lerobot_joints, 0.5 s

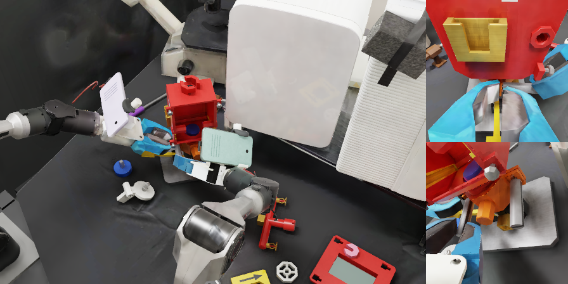R joints 5 113 -66 81 59 50, 408 1 91, 28 84 -46, 66 -52 -54, 14. L joints -7 90 -53 -76 30 -129, 441 62 99, 62 -61 -50, -70 -72 0, 9. Camera -191 -482 1119, 53 34 -78, 54 -84 0
{"right_j1.pos": 5.4, "right_j2.pos": 112.5, "right_j3.pos": -65.8, "right_j4.pos": 81.4, "right_j5.pos": 58.9, "right_j6.pos": 50.3, "right_grip.pos": 11, "left_j1.pos": -6.5, "left_j2.pos": 89.9, "left_j3.pos": -53.5, "left_j4.pos": -75.8, "left_j5.pos": 30.3, "left_j6.pos": -129.4, "left_grip.pos": 7}

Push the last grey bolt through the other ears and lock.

{"right_j1.pos": 2.9, "right_j2.pos": 118.9, "right_j3.pos": -69.3, "right_j4.pos": 82.4, "right_j5.pos": 66.6, "right_j6.pos": 53.2, "right_grip.pos": 0, "left_j1.pos": -6.5, "left_j2.pos": 89.9, "left_j3.pos": -53.5, "left_j4.pos": -75.8, "left_j5.pos": 30.3, "left_j6.pos": -129.4, "left_grip.pos": 0}
